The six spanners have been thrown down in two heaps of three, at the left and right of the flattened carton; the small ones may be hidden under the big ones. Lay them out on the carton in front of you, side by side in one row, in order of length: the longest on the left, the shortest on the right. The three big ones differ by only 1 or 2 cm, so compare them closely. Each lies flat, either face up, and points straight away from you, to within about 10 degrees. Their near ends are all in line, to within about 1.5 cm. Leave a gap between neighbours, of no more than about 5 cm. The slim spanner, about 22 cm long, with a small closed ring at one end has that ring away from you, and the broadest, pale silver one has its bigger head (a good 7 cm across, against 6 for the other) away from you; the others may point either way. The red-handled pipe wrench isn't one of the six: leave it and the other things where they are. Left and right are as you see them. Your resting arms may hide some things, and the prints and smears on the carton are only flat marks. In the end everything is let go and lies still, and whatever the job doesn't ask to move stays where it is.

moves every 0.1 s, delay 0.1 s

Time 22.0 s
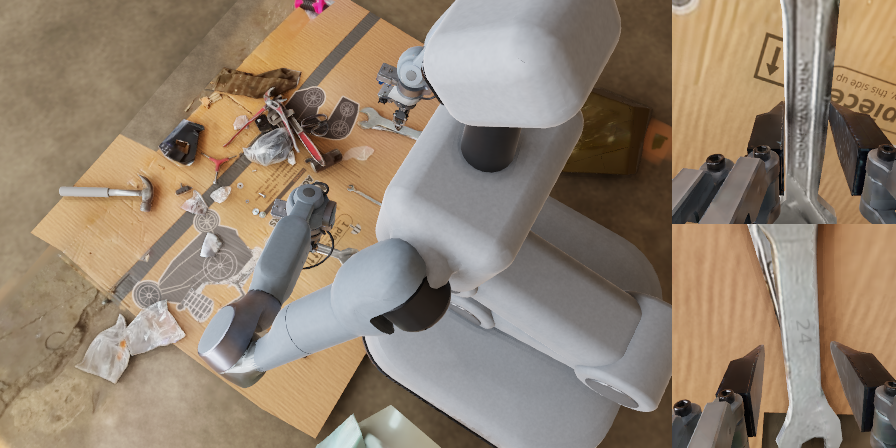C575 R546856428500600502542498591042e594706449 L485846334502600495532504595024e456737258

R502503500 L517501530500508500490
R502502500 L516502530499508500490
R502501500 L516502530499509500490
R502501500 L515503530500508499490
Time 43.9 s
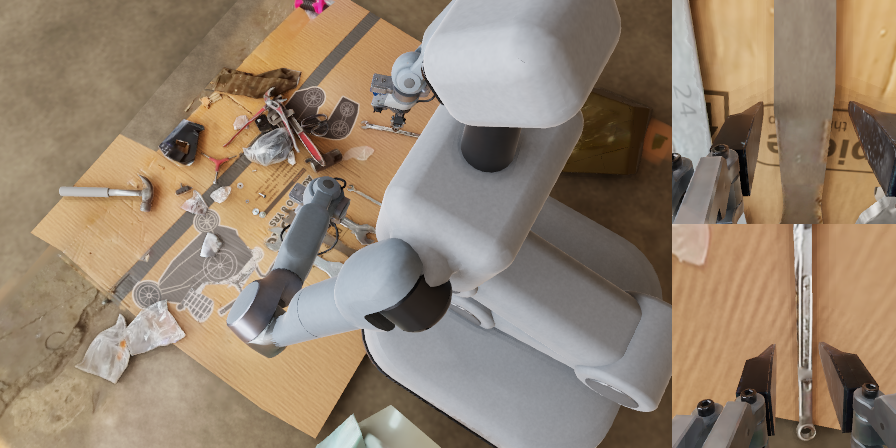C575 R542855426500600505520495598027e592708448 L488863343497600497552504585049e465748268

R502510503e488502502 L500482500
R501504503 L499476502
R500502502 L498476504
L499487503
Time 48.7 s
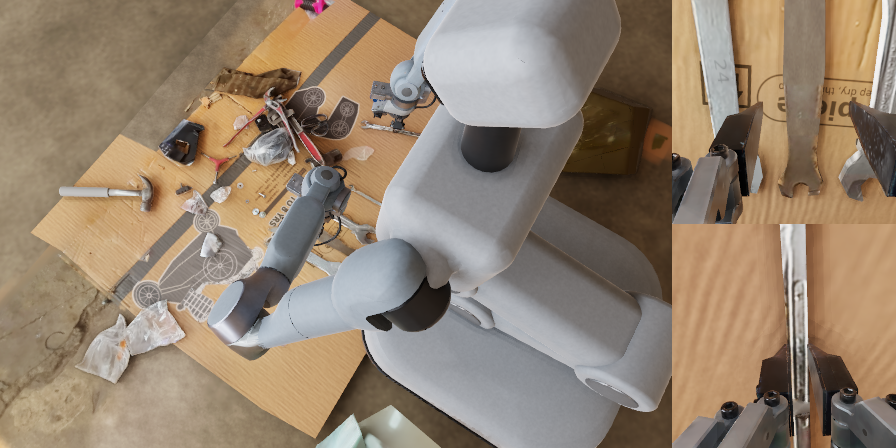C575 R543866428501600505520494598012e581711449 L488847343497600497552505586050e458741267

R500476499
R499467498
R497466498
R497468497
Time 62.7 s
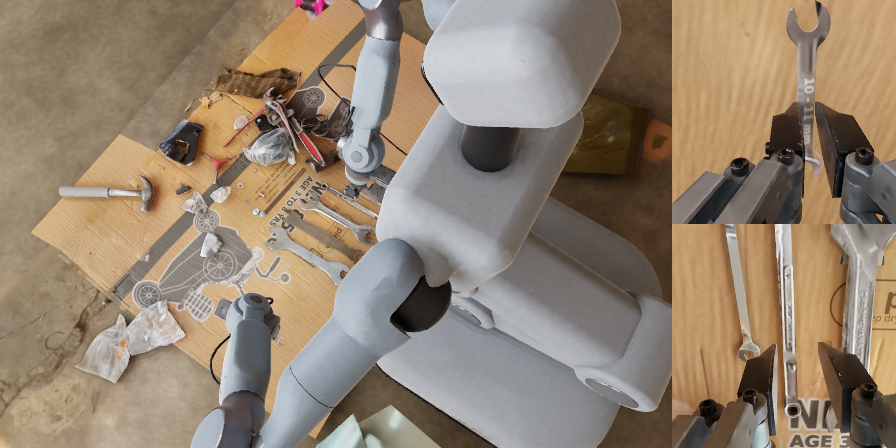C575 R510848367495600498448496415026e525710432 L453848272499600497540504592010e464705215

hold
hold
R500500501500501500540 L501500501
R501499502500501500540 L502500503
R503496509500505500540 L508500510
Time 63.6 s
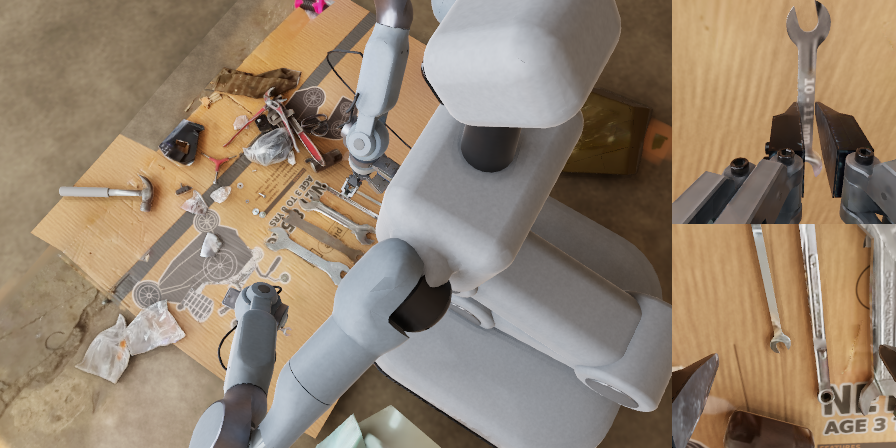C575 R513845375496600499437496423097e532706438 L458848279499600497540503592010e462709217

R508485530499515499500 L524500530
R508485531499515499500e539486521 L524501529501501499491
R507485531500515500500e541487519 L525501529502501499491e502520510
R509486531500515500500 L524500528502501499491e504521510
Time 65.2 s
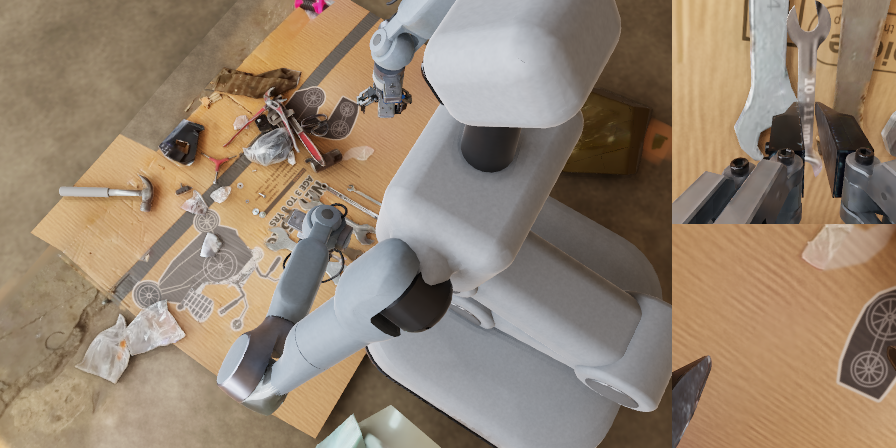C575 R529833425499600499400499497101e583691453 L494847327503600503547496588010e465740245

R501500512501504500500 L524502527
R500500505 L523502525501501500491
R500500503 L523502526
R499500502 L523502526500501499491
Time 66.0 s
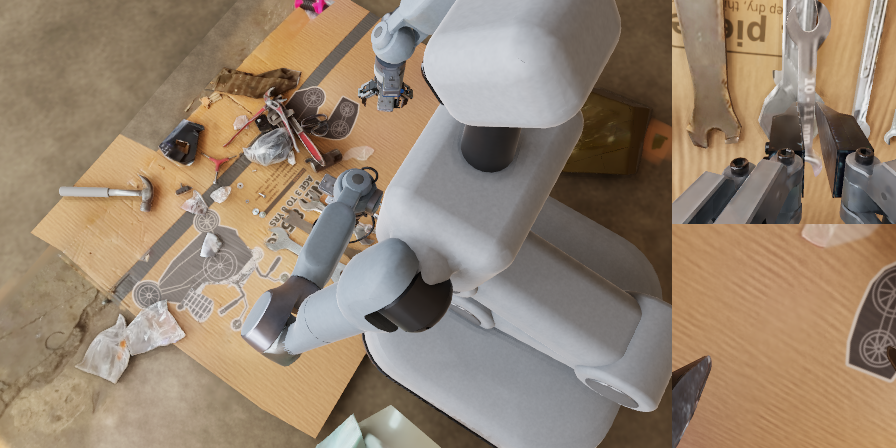C575 R530833429499600500400499502101e585691453 L512847351504600506549492587010e472753266

L521502527
L522502526501501500491
L523502526
L522503525500501499491
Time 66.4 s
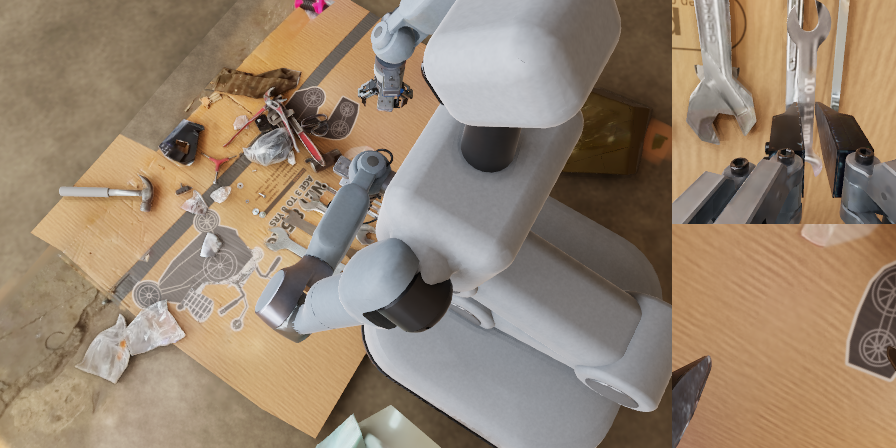C575 R530833429499600500400499502101e585691453 L521847363505599509550490586010e477757277

L522503526
L520507523500501500491
L520511522e511502526
L514521513500501500491e509501519
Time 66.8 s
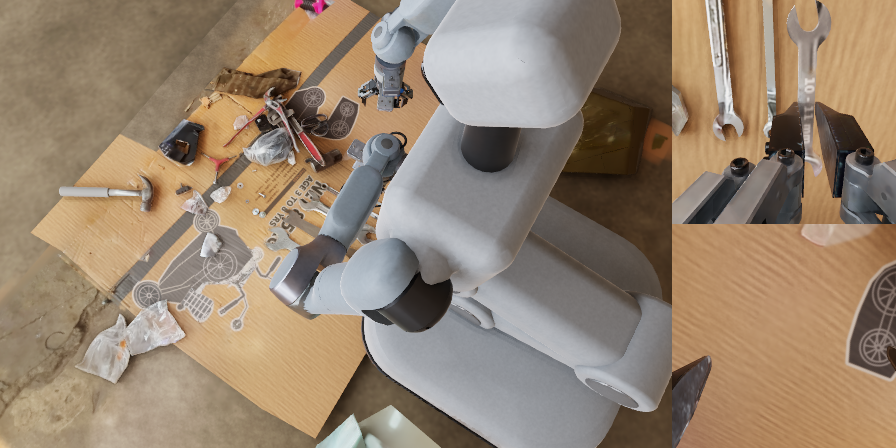C575 R530833429499600500400499502101e585691453 L530848374506599509551489585010e483760287

L505525508
L500520500
L502516499
L502515499
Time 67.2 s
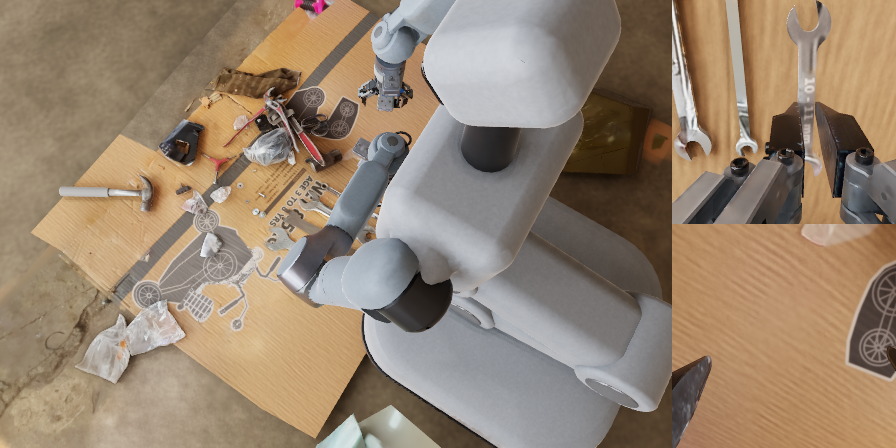C575 R530833429499600500400499502101e585691453 L532855378506599510552488585010e486760293

L501515497
L501513497
L501508498
L501507498
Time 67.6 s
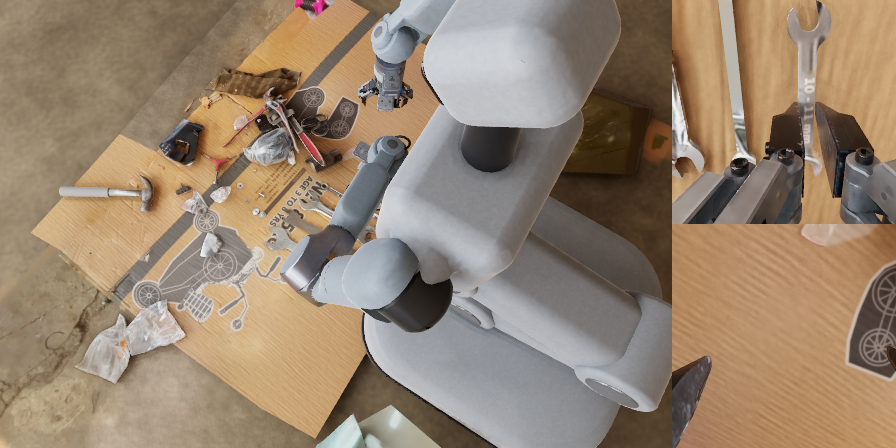C575 R530833429499600500400499502101e585691453 L532860378506599510552488585010e487761293

L502507499
L502509498
L501506498
L501505498
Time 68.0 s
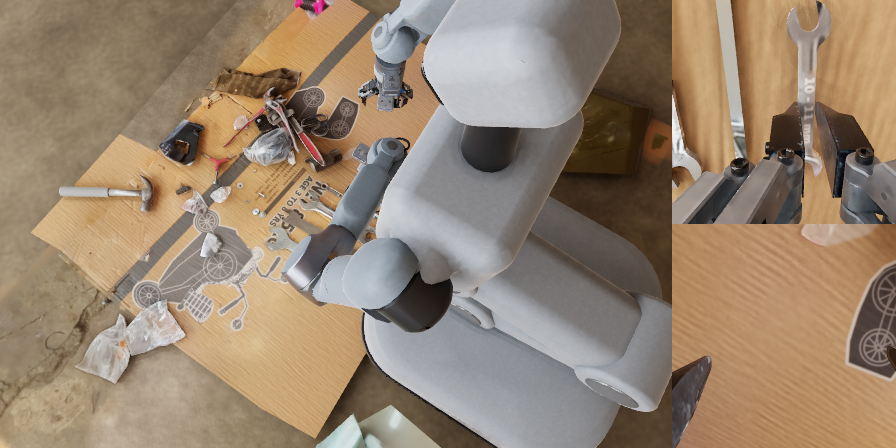C575 R530833429499600500400499502101e585691453 L532862378506599510552488585010e488761294

L502506499
L502505498
L502503498
L501502498
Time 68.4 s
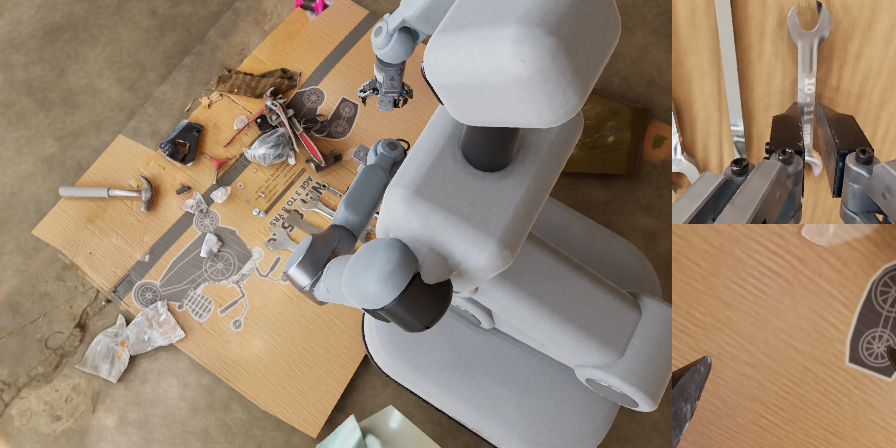C575 R530833429499600500400499502101e585691453 L532864378506599510552489585010e489761294

L501502498
L501502498
L501502498
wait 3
L501500500500500500516
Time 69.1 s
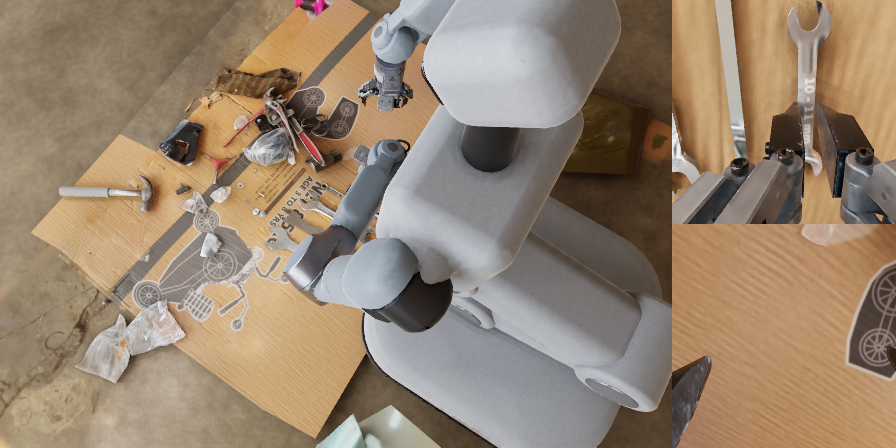C575 R530833429499600500400499502101e585691453 L533864378506599509552489585010e489761294

L501501500500500499516
L501501500500500499513
hold
L500496500
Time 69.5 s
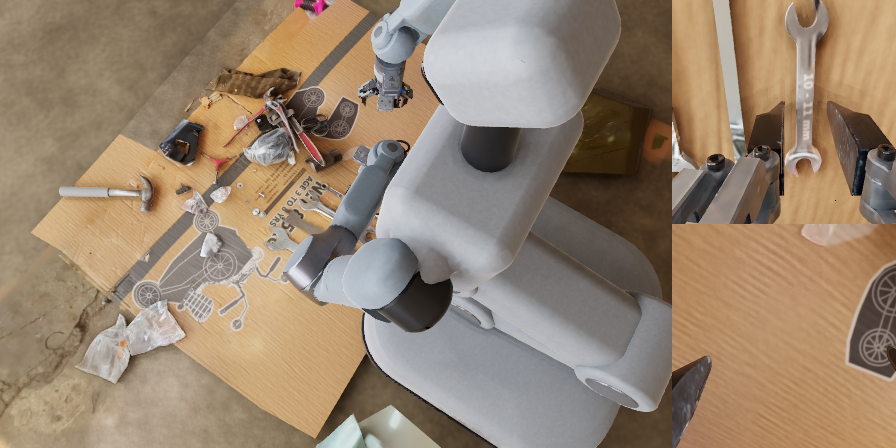C575 R530833429499600500400499502101e585691453 L533865377507599509552488584025e489761294

L500493500
L500483502
L500474503
L499469504502499500540e495499494
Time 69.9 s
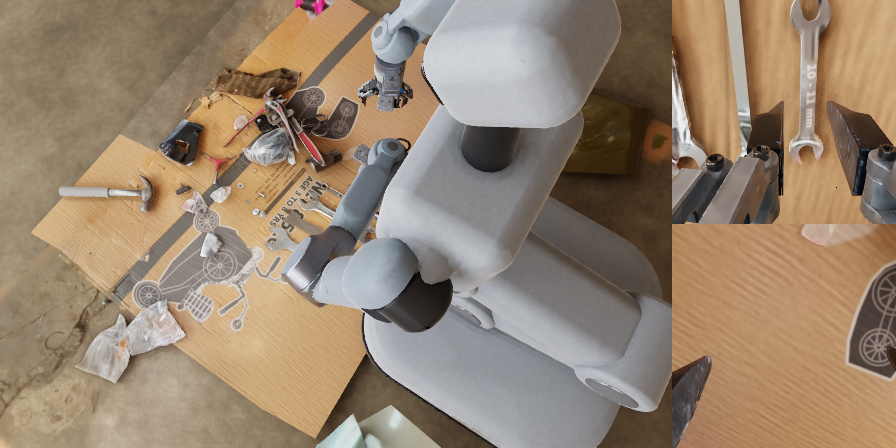C575 R530833429499600500400499502101e585691453 L533861376507599508552489585025e488761293

L499468504502500500540e494499494
L495469501500500500540
L490468501500500500540
L483468501501500500534
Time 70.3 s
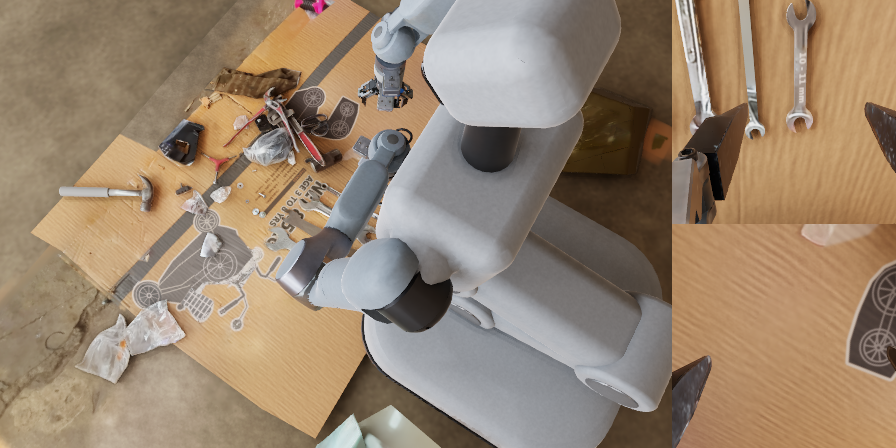C575 R530833429499600500400499502101e585691453 L531849376506599508552490585073e484760291

L481468500501500500521
L479468500500500500508e474485501
L480468501e471482505
L476468501501500502500
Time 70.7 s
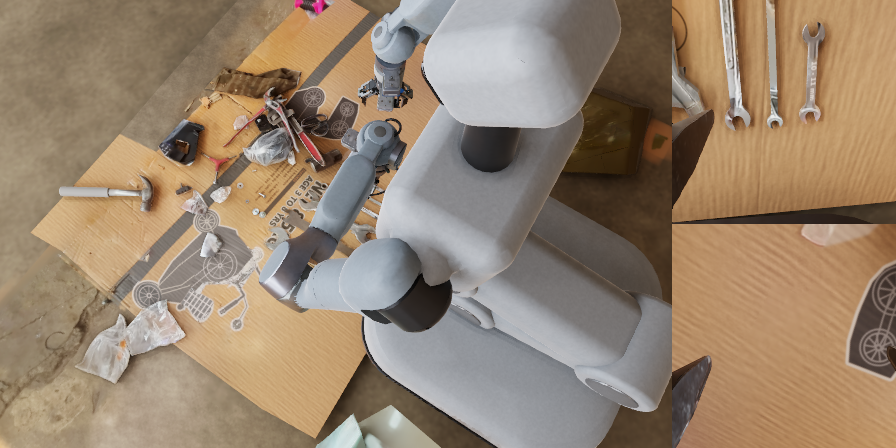C575 R530833429499600500400499502101e585691453 L524836375507600507552490585101e476756290

L479469498
L480473499500500501500e474479504
L479477500e471475507
L476487500
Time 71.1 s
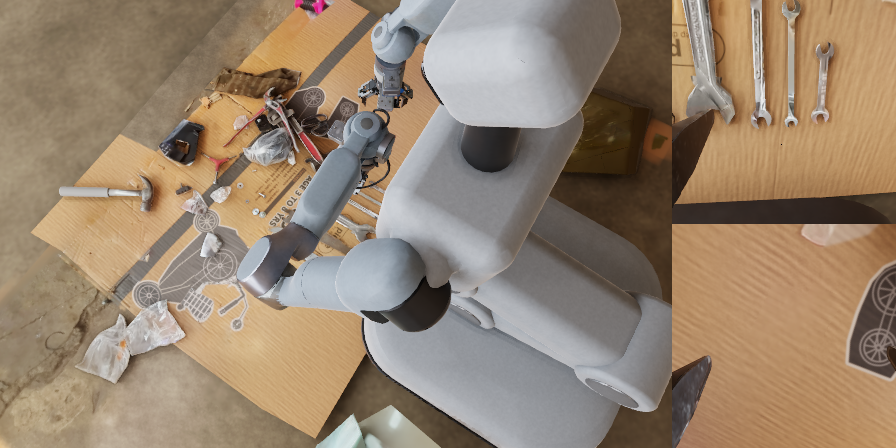C575 R530833429499600500400499502101e585691453 L516825373505600506551492585101e467749290

L478495497499501501500
L480499496e480480502
L478498499e477475504
L473499497499500503500
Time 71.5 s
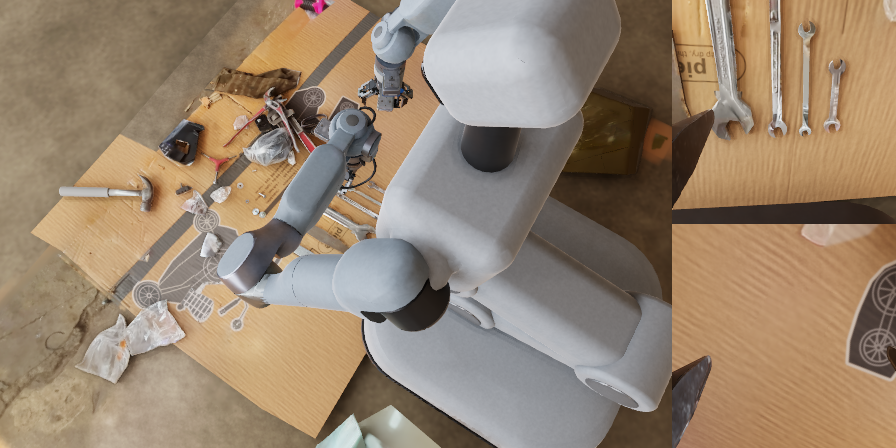C575 R530833429499600500400499502101e585691453 L508823372505600506552493585101e459742290

L476500497
L479500496e484480500
L478500497e482477501
L475499497499500502500
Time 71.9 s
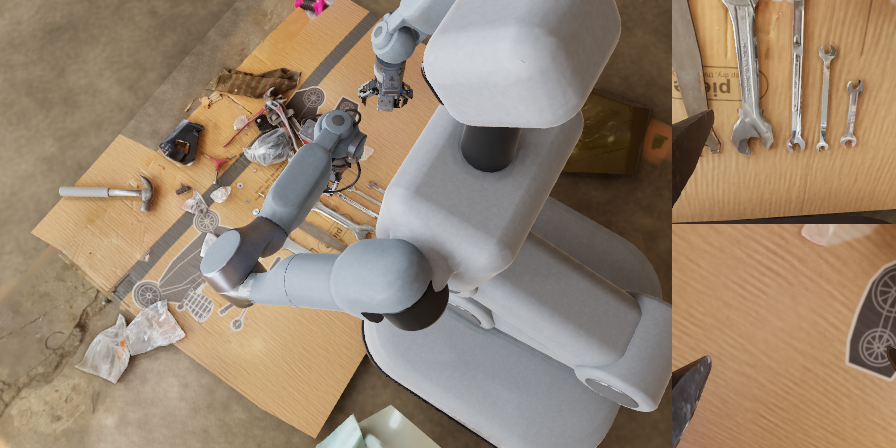C575 R530833429499600500400499502101e585691453 L499823370504600505552494585101e453735289

L477500496
L478500496499500501500
L478500497e487480501
L479499498499500501500e487478503
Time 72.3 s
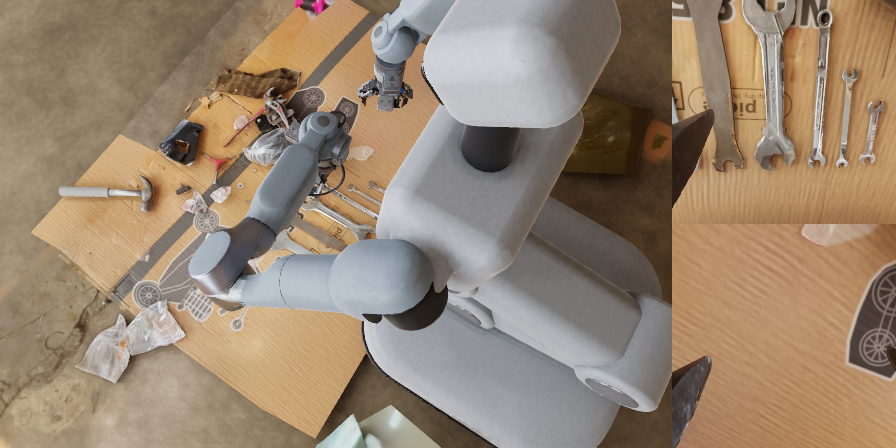C575 R530833429499600500400499502101e585691453 L491823368503600503552496585101e449730287

L474499497499500503500
L478500496
L481500496499500501500
L486500498e494489501
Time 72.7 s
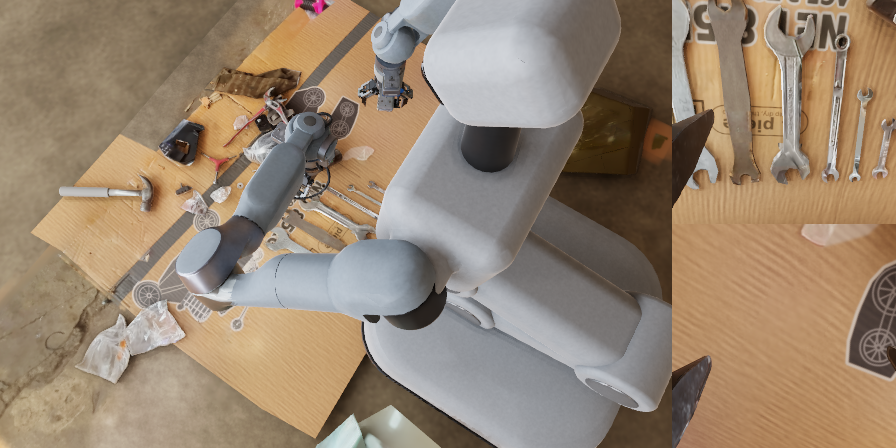C575 R530833429499600500400499502101e585691453 L482823367501600502552498585101e445724286

L489499500e494488502
L489499499
L490500498
L492500498
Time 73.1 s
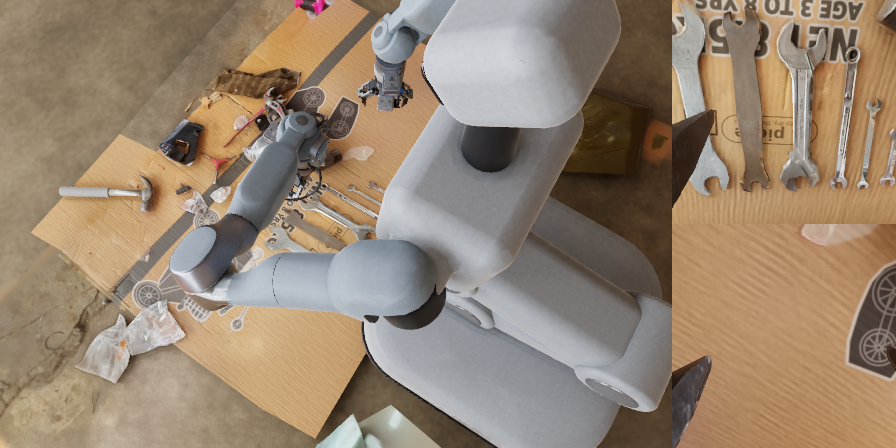C575 R530833429499600500400499502101e585691453 L478823366500600501552499585101e444721286

L494500499
L494500500
L493500499499500500500e497493502
L494499499e497493503
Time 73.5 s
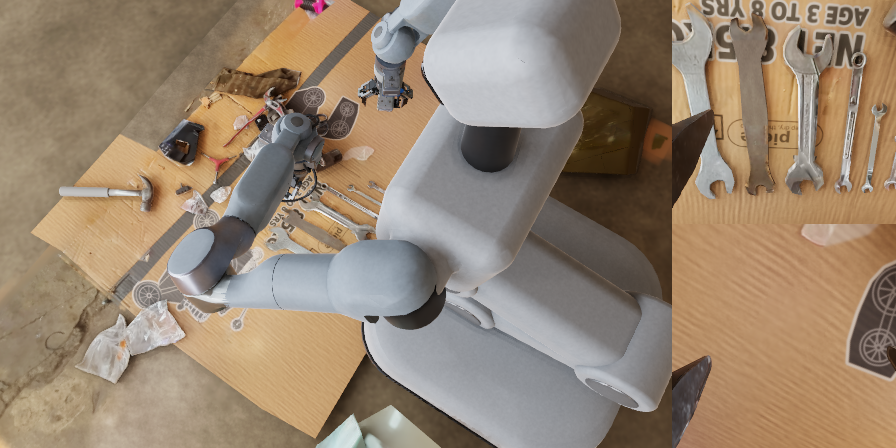C575 R530833429499600500400499502101e585691453 L476823365500600501552499585101e443720285

L496499501
hold
hold
hold
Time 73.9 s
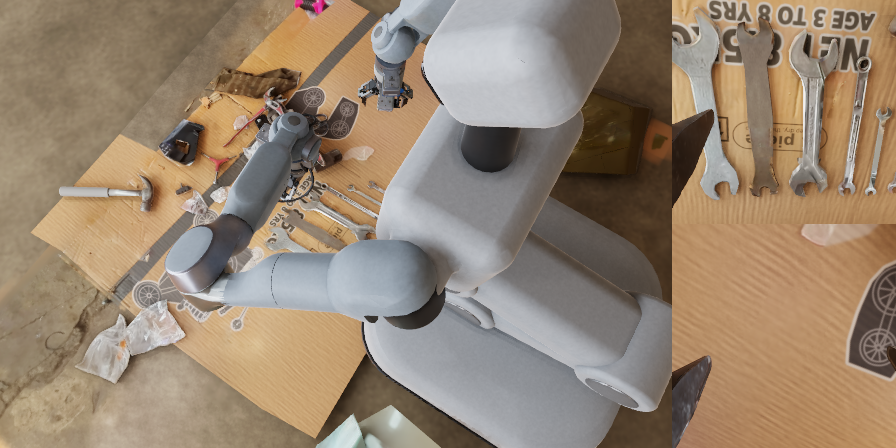C575 R530833429499600500400499502101e585691453 L474823365500600500552500585101e442719285

hold
hold
hold
hold
